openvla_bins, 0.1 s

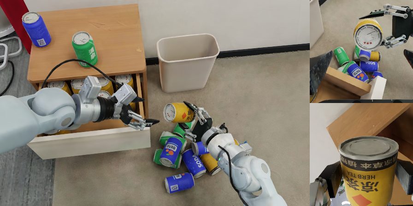R 89 27 921, -58 -56 60, -35 83 44, 65. L -12 23 832, 76 3 65, 48 65 -59, 95. Camera 1193, 0 -51 -86

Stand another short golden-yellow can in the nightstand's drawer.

127 127 126 130 127 129 60 130 128 128 127 128 126 240
